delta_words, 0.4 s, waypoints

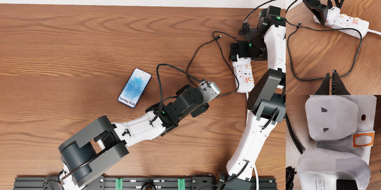R 415 850 450, -1 100 8, 100 1 1, 90. L 226 775 285, 67 46 58, 58 16 -80, 0. Camera 898, 2 94 33, 100 -2 0

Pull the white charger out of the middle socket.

R right 2 near 1 tipnear 1 L right 0
